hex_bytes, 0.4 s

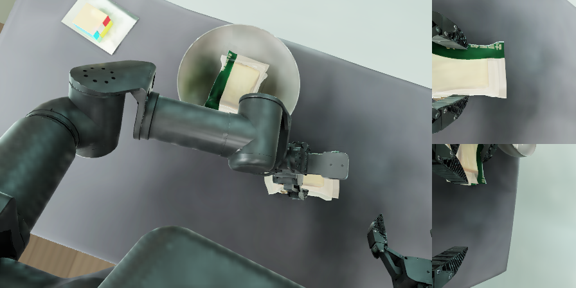R 389 764 -32, 16 60 78, 98 -1 -19, 105. L 217 891 71, 46 89 -5, -11 1 -99, 77. Camera 947, 0 99 16, 100 0 0

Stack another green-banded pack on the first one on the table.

8008008008008008000007F78018198028117FE0D6
